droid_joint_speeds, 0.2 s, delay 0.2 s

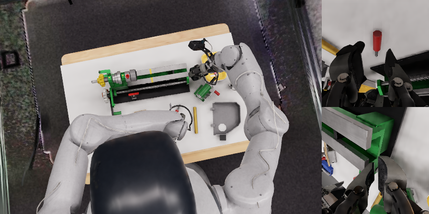R joints -38 -54 36 -43 4 -19 68, 456 -245 58, 3 63 -78, 13 -77 -62, 4. L joints 14 -105 32 -71 152 -48 24, 289 -141 52, 21 -14 -97, 57 82 0, 25. Camera 155 -49 1361, 14 -3 -99, -20 -98 0

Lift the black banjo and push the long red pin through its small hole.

[-0.01, 0.00, 0.00, -0.05, -0.01, 0.05, -0.02, 0.96, 0.00, 0.00, 0.00, 0.00, 0.00, 0.00, 0.00, 0.80]
